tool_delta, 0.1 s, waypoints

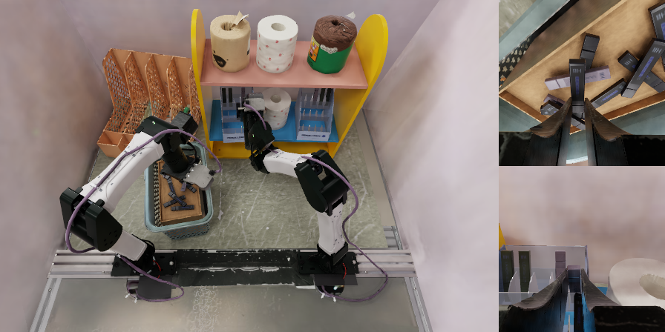R 22 682 681, -7 -30 95, 100 -3 7, 12. L -196 765 409, 17 99 -4, -45 4 -89, 12. Camera 951, 3 86 51, 100 -3 0

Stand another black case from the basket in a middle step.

R505500498501496498488 L505499474510501502488
